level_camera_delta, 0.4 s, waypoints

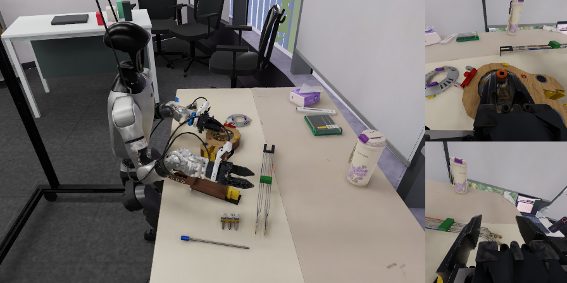R 107 601 642, 97 16 -16, -12 -25 -96, 61. L 33 691 1039, 95 26 -19, -19 -1 -98, 18. Camera 768, 0 59 81, 100 0 0

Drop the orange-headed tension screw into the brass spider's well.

R500500500500500500501 L501503502501500500485
